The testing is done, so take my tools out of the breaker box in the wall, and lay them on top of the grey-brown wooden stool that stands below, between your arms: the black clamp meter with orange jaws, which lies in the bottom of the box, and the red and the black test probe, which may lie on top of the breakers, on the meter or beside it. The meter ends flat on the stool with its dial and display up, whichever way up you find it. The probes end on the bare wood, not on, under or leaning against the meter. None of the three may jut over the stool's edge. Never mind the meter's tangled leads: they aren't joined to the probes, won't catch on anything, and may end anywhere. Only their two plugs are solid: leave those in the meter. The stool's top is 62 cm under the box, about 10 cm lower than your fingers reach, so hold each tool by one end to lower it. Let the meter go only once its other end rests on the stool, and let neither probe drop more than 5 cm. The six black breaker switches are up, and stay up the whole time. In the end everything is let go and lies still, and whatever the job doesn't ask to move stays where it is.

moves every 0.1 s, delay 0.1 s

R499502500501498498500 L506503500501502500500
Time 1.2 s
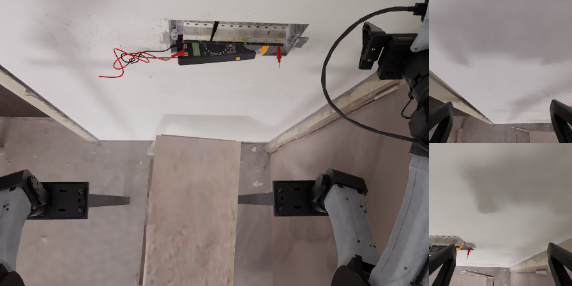C581 R586657322498555584600498504098 L411656319499555584600500502098

R497504499501497497500 L513506500502503500500
R494507499503493494487 L525511499504507499479
R492507500506490491487 L533513498507509499479
R492507500506489490494 L530512498506507498490
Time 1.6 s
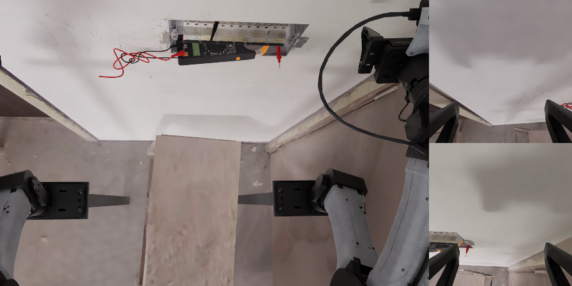C581 R585660321497554584600494507086 L418660319506552585600500493078

R489507499506487490489 L531514497505507497482
R487507499506486489489 L532516499506507497482
R486508499506485489495 L535519498506508497491
R488504500505488492500 L522513498504504497500
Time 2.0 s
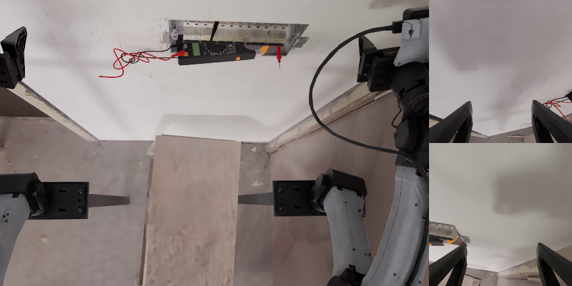C581 R583665321494551586597482518075 L432667317519545587598499479060

R487504500505487492489 L521513498503504497482
R486505500507486491489 L526513499505506497482
R484508499507485489495 L534518498505509497492
R487505499505488492500 L521513498503505497500
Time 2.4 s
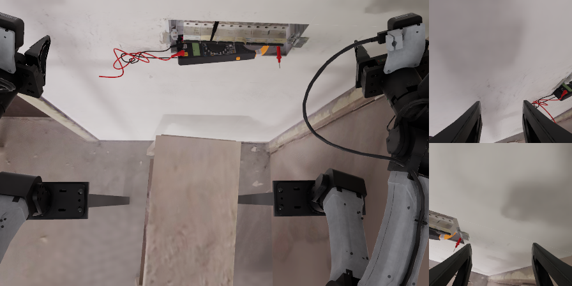C581 R581668320490548587593474525065 L441671317528541587595498470042

R487504499506487491489 L521513498503504497492
R486505500507486491489 L527513498505506497492
R484508498507485489495 L535518496505509497500
R487504499505488492500 L521514497502504498500
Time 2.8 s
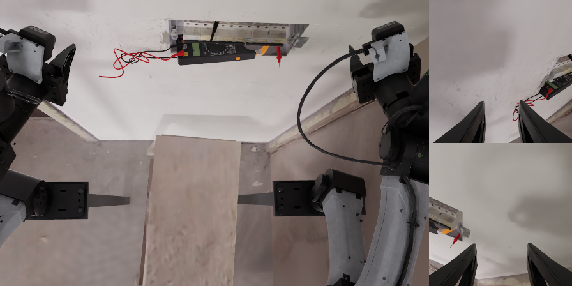C581 R579671320485546588587465533055 L451676315538536585591498460035

R487504499506488492489 L520513497502504498500
R486505499507487491489 L526512497504505497500
R484509498507485489495 L534518495504508497500
R486504499506488492500 L521515496501505498500
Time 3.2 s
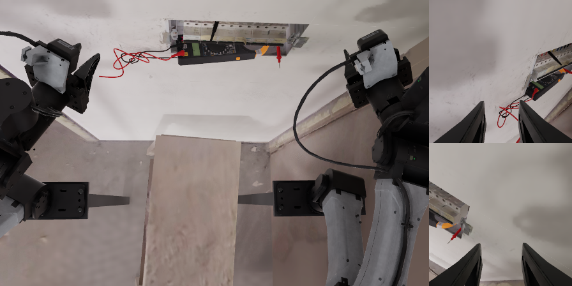C581 R576675320481544588579455540044 L462681313549530582586498450035

R486504499506487492490 L521517496500504499500
R486505498507486491490 L527515496502506499500
R484508497508485489495 L535519493502508499500
R487504498507488492500 L521518495500504500500
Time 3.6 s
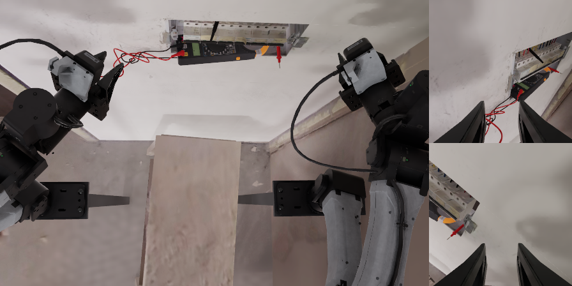C581 R574678319476542587571446546035 L472686311557527578581498442035

R486505498507487491500 L521517495500504500500
R484507498508485490500 L526514495502505499500
R484508497507485490500 L527516493501505500500
R482510496509483488500 L520519494500504502500
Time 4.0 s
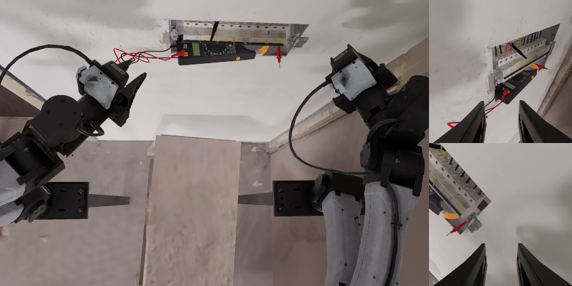C581 R571682319471541587560437550034 L480692308562526574576499435035

R480512496511481486500 L516513496501502501500
R478515495511479484500 L509508498
R477516494511478483500 L503506498
R478515494512478483500
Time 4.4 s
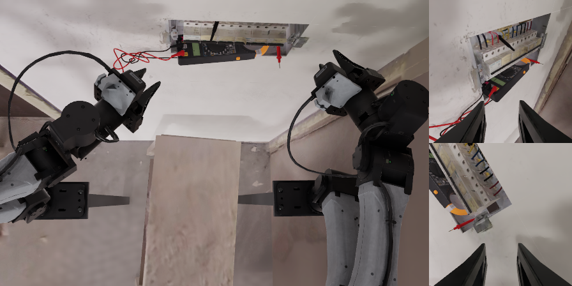C581 R566689318462539584540425553034 L483694308563527573575500434035

R478516494513478483500
R479516494513478483500
R480514494511479485500
R482511495509483488500
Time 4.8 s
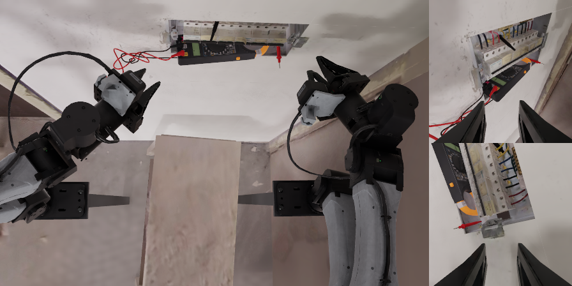C581 R562694317454538580517415550034 L483694308563526573575500434035

R484510495507485490500
R486509496506487492500
R488508497506488493500
R488507496505489494500
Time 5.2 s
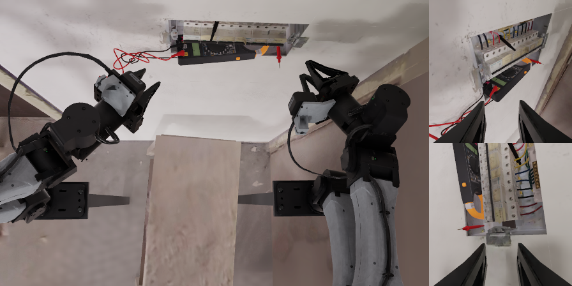C581 R559697316449538577504412547034 L483694308563526573576501435035

R489505496504490495500
R490504497504491495500
R490505497504491496500
R491504497503492497500
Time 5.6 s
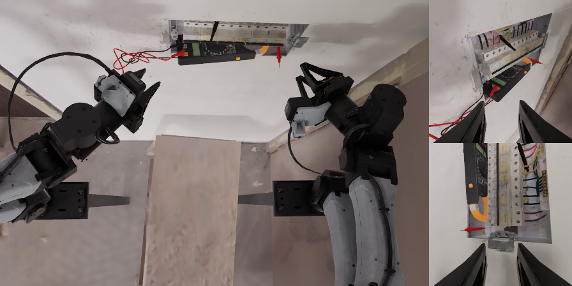C581 R558699316447539576497410544034 L483694308563526573576501435035

R492502498502494499500
R493500498501495500500
R493500498501496500500
R494500498500496500500
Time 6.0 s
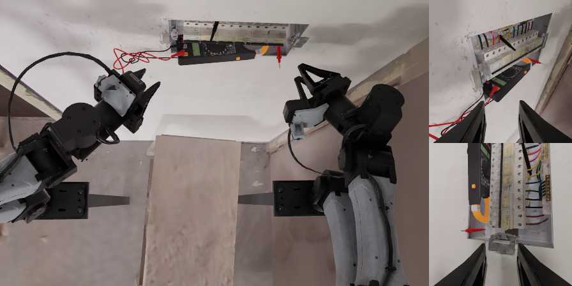C581 R557699315446539575495410543034 L483694308563526573576501435035

R494500498500496501500
R496499499
R497499500
R498499500
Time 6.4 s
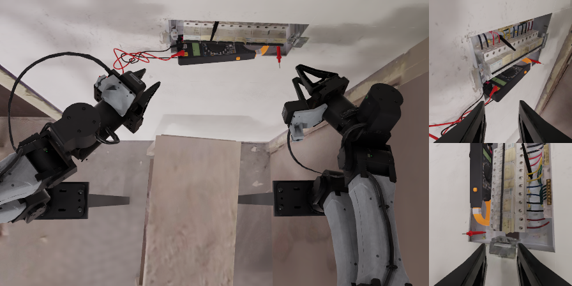C581 R556699315444539573494410543034 L483694308563526573576501435035

hold
hold
hold
hold
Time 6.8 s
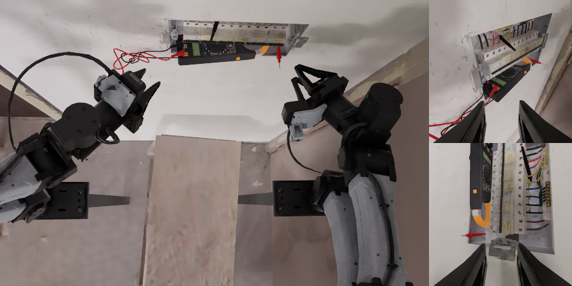C581 R555699315443538573494410543034 L483694308563526573576500435035

R499500501499502498500 L502499501
R498501501498504497500 L504500502500499500500
R498504503496510495500 L509499505501497501500
R500506505494516494500 L511496508501494501500
R503511507491523492495 L513492510502492501500
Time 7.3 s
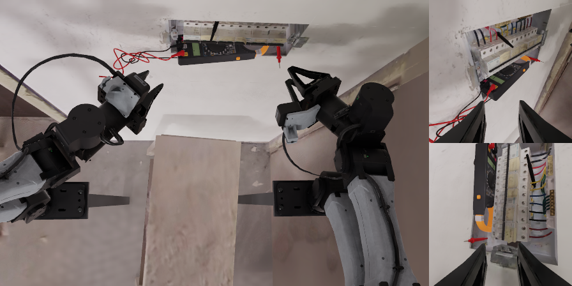C581 R550702314445544571489412547033 L486698307561530573576502435035

R507516510489528492495 L515483513505490499500
R510518513491532491500 L515480514506489498494
R513520514492534491500 L514482514505488499494
R514519515497536490500 L514482514506488499495
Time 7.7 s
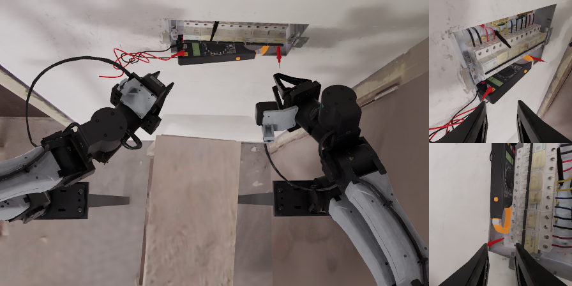C581 R546710313460558571489420559030 L491697308556529578580505440029

R514517515500537490500 L514481513506487498500
R514515513506536491500 L514483513506487499500
R514512513510536491500 L514483513507487499500
R515507512516534493500 L515484514508486499500
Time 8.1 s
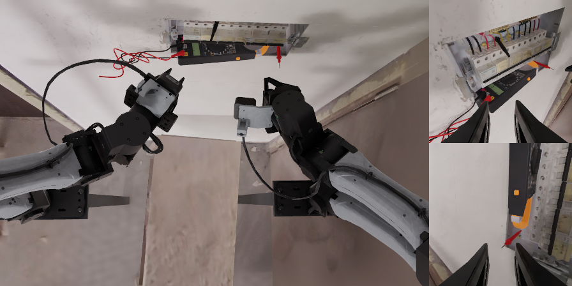C581 R544719314485562577493422562030 L497696310549525584585509448027

R516506511519533494500 L515486514507486499500
R517501512522531497500 L516490514507486501500
R519499511523529499500 L516491515508486501500
R520496514523528502500 L517496517508487502500
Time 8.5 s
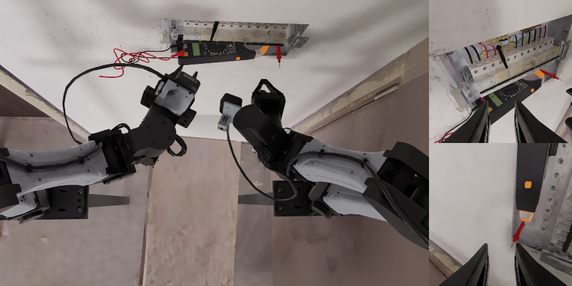C581 R545725316508551586501414551030 L503695313539520590590512458027

R521495515522526503500 L516500519508487503500
R520493518519522503500 L513502520506489504500
R517492518515518503500 L510500519505491504500
R514491518512514502500 L508497517504494502500
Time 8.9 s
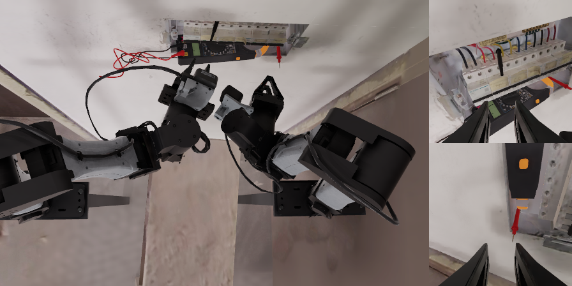C581 R549727320523536590511407534030 L509699318529515594594516469027

R512492518509512502500 L506495517504495501500
R510493516506509500500 L505495516503497502500
R508493515505507499500 L503495516502497502500
R507493515504506499500 L502494517502497501500
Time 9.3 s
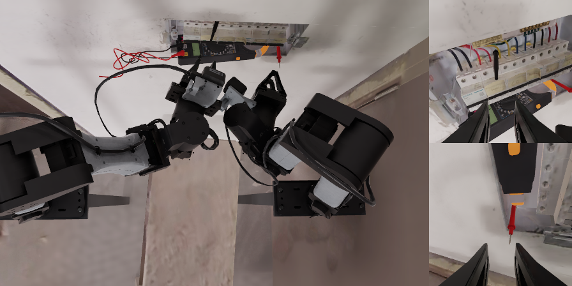C581 R551727323527533591515406530030 L511699320528514595594518470027

R506495513503505499500 L503494515
R505495512503504499500 L503495515
R503496513503503499500 L503495515
R503496511502503499500 L503494513
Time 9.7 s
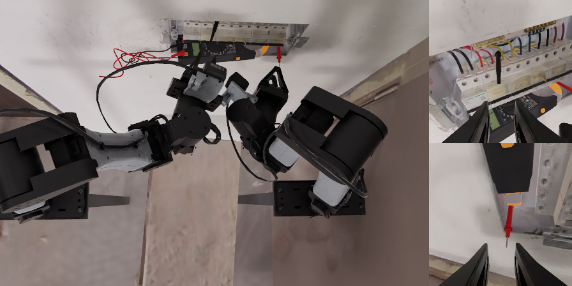C581 R552727325528531591515405528030 L511699323526514596594518472027

R503496508502503499500 L504494510
R502495507502503500500 L504493509
R502495507502504500500 L504494509
R503495507502504501500 L504494508
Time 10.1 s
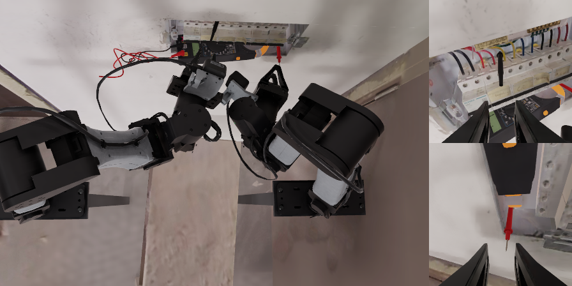C581 R552728326528531591513405529030 L511699323525513596594518472027

R503495507502504501500 L504494508
R503495504502503500500 L502495506
R501496503 L501498504
R502497501 L501500502
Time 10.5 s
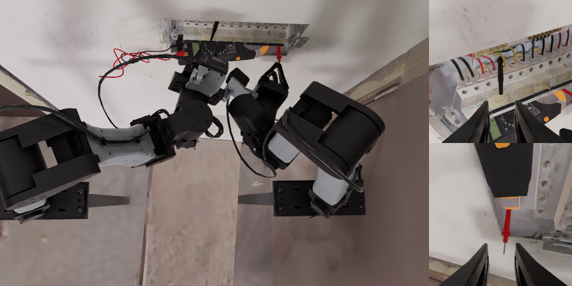C581 R553727327529531590515405528030 L511698325525512596595518473027

R502497501
R502498500
hold
hold
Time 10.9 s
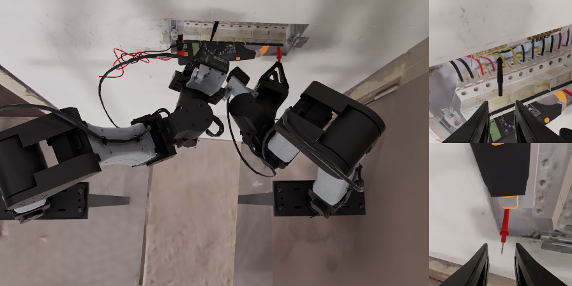C581 R553727327531530590514405527030 L512698325525512596594518473027

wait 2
R500499502501500501500 L500499503
R501499504 L501499505
R502500507502500502500 L502498510
R503503509502499501500 L503499513
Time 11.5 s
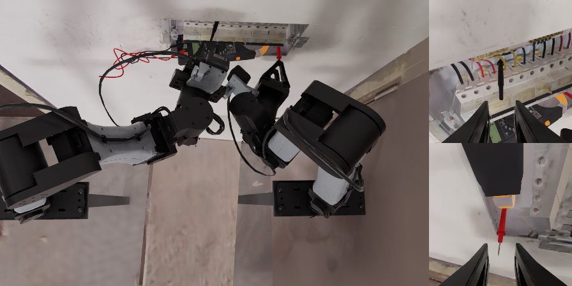C581 R554725329532527591517404522030 L512697328525512596595517473027

R502508509500498499495 L503501514
R502511508497497497495 L504502513
R499509507497496498491 L504503509
R497507505497496499493 L503503506
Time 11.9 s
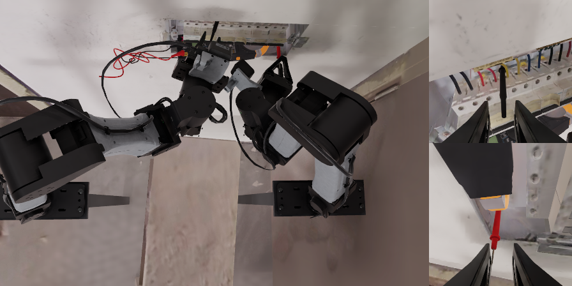C581 R556725331533526591516404522021 L513697332525512596595517474027

R496507503497496499495 L502502503
R496506501498497500500 L501502502
R496506500498497500500
R496506500498497500500 L500502500
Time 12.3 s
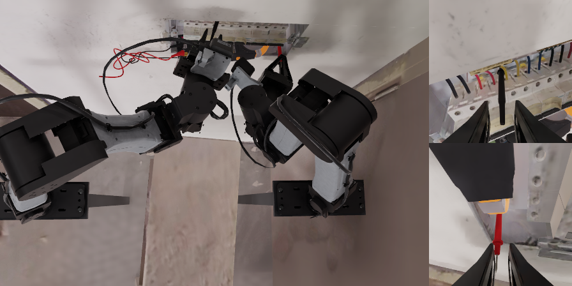C581 R556726332533526591516404522017 L514697332525512596595517473027

R496506500498497500482 L500502500500500501473
R497505500499498500482 L500502500500500501473
R498503500499499501492 L500502500500500501493
R498502500499499501492 L500501500500500500495
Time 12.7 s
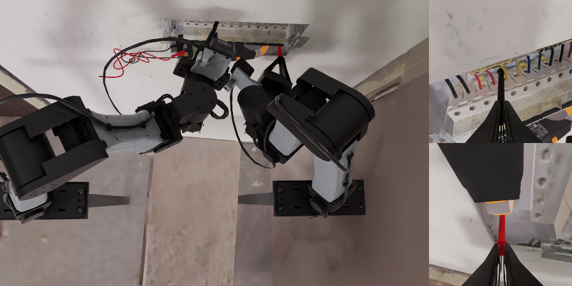C581 R556726332532527591515404523008 L514697332525512596595518473006

R498502500499498501492 L500501500499500500495
R498502500 L500501500499499500495
R499502500
R499502500
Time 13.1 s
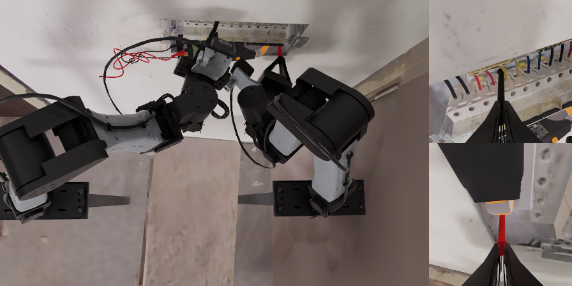C581 R556726332532527591515404523008 L514697333525512596594518473006

R499501500 L499501498
R499501499 L499500497
R499499495 L497499492
R500497491 L495498486
R501493481 L490497476
R505490472 L486496465
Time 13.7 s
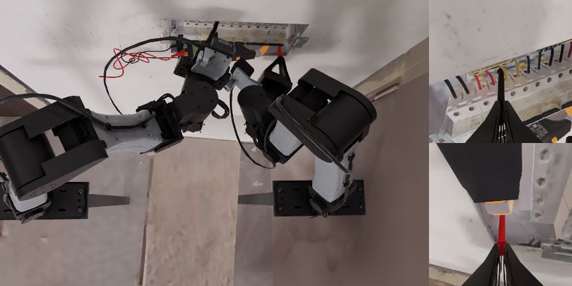C581 R555726330530530591515405526008 L513697330525513596594519473006

R506487463 L484495456
R509484462503503500492 L483493457
R511483468505505502492 L483492464
R513482473507506503492 L483489471502497497495
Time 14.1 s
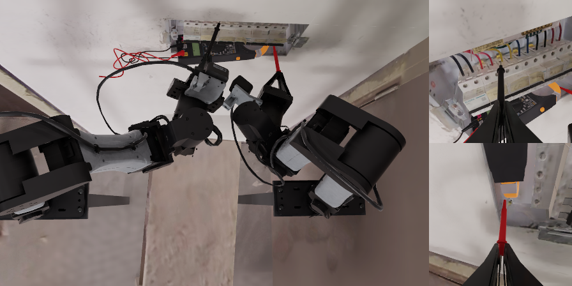C581 R554725319527534590512406532008 L510698317526515595593521471006

R513482477508507503492 L484488476502497496495
R512482480509507503492 L486489478502498497495
R511482484510506504492 L487490481501498497495
R508482489511506505492 L488491484501498497495
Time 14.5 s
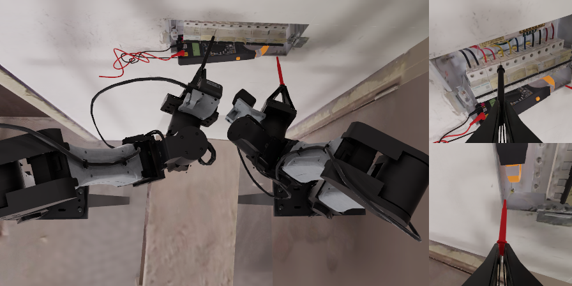C581 R556724313528535589511406533008 L508697312526514596594521471006

R507482491510505504492 L489491486501498497495
R506483492510505503492 L490491487501498497495
R503482494510504504492 L490492487501498497495
R500481495511504504492 L489492487501498497495
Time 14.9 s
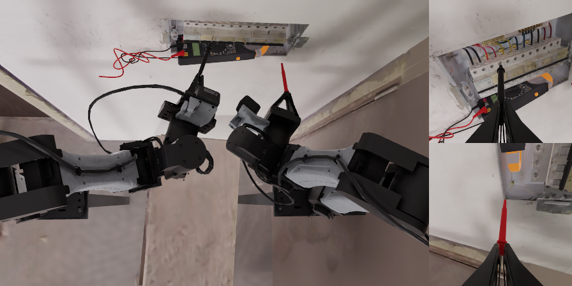C581 R558723309530535589512406533008 L507696309526514596594521472006

R499480496511503504492 L489492488501498497495
R498480499511503505492 L490492491501498497495
R497481501511502505492 L492493493501499497495
R497482502510502503492 L492494494501499497495
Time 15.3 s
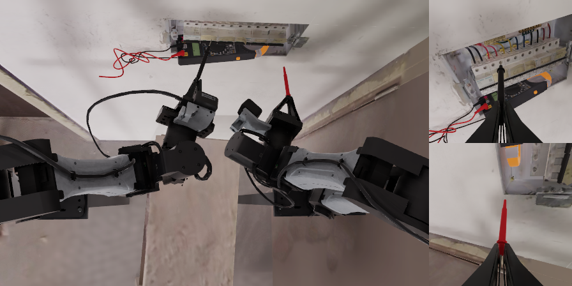C581 R559723308530535589515406532008 L506696308525514596594520473006

R498483502510501501492 L493494494
R498483502510501501492 L493493495501499497495
R498483502509501500492 L493493495501499497495
R500486502508502499492 L495494497
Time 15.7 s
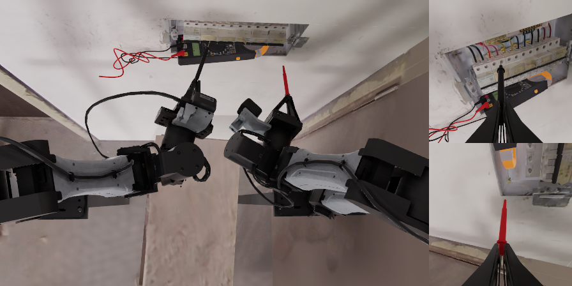C581 R558721308530532590516405528008 L505695307525513596594519473006

R500489502506502499492 L497496498
R501493501504501499492 L499498499
R501496500
hold
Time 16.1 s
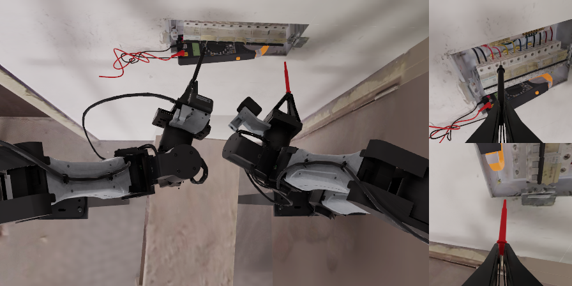C581 R558718308531527591516404524008 L504694306524512596595518474006

hold
hold
hold
R501506500497501500493 L499504497500501502495
R502510501495502501493 L499509494500502505495
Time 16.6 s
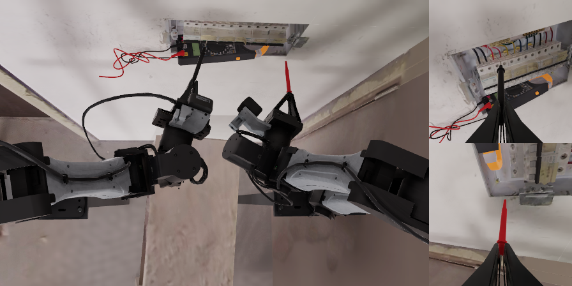C581 R558718308531527591515404524008 L504694306525512596595518474006

R504522501489505503493 L497519488499504511495
R506533500483507504493 L496527483498506516495
R508542498479510507493 L494535478498508520495
R507546495478512510493 L494538477498509522495
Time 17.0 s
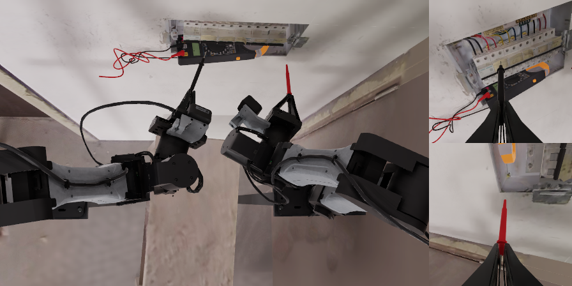C581 R560726308537540584518408536008 L502702299529517594589530467006

R504535495483509509493 L496529484499507518495
R504536491483510510493 L496531484499508519495
R504539489481512510493 L496537481499510523495
R504545484478514511493 L496545476499512527495
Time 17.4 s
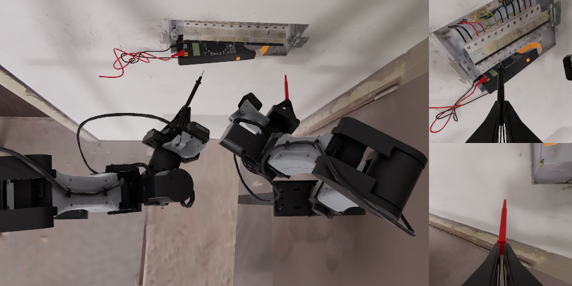C581 R561736306542556572529417548008 L500710293534523591580544459006

R503546481478515512493 L496545475499514528495
R500546478479516512493 L496543475500514527495
R499545476479516512493 L496542475500515527495
R497542473481516512493 L497542475500515528495
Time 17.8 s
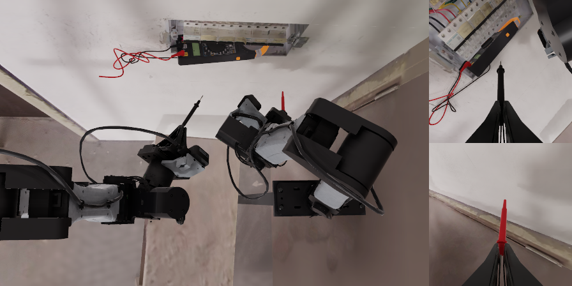C581 R560749301544572554544430557008 L498722284540531586560562449006

R497540471481517511493 L496541475501515527495
R495539470483517510493 L497540475501516526495
R493538469483516510493 L497540475501516526495
R493536468485516509493 L497540475501516527495
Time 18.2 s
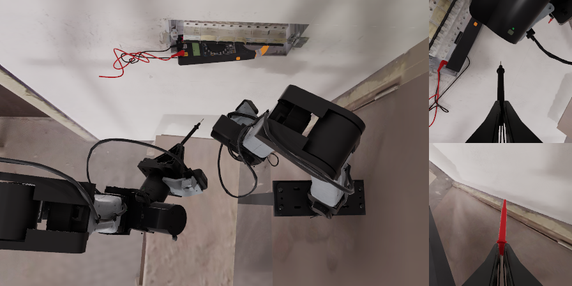C581 R559758295544581539556441558008 L497731277545539580539573443006

R491535466485514508493 L498540475501517526495
R489534466487514508493 L501538474501517524495
R488533465487514507493 L503538473502518524495
R488533465488513507493 L505538472502518523495
